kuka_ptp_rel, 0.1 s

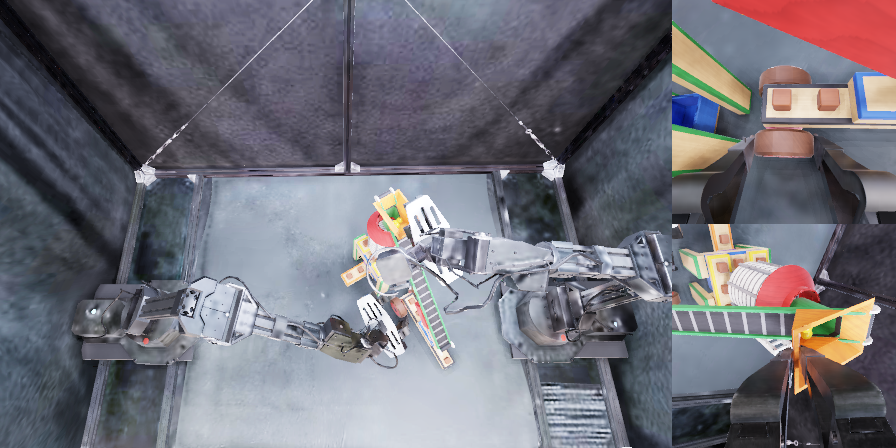R joints 0 -10 -4 -29 85 -33, 103 -106 344, 48 28 -83, 71 43 55, 3. L joints -10 41 -8 54 47 109, 29 -118 28, 53 -44 -72, -81 -51 -29, 51. Camera -188 18 1056, 40 2 -92, 0 -100 -2

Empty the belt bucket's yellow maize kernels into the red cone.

R: PTP_REL {A1 0.10, A2 0.06, A3 -0.06, A4 -0.03, A5 0.07, A6 0.09}
R: GRIP(0.0)
L: GRIP(10.5)
